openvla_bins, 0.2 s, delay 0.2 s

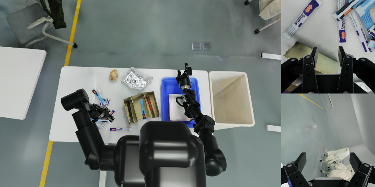R 292 -186 1255, -2 -90 43, 36 -41 -84, 87. L -209 153 1240, 20 22 95, -72 -62 30, 43. Camera 1351, 0 -30 -95

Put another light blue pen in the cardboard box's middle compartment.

128 128 128 128 128 128 255 118 113 133 128 105 83 126
